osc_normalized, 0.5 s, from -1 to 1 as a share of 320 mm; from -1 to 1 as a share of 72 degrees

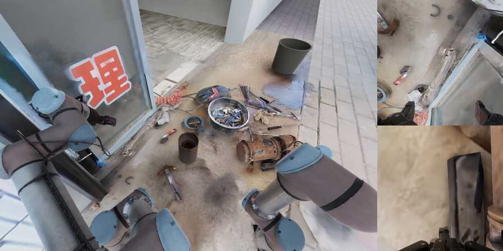R 373 -580 53, 20 3 -98, 97 12 20, 0. L 383 449 419, 49 -1 -87, 0 100 -1, 87. Camera -100 52 981, 66 0 -75, 3 -100 3

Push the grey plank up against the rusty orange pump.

[-0.129, -0.114, 0.167, 0.000, 0.000, 0.000, -0.46, 0.000, 0.000, 0.000, 0.000, 0.000, 0.000, -0.99]
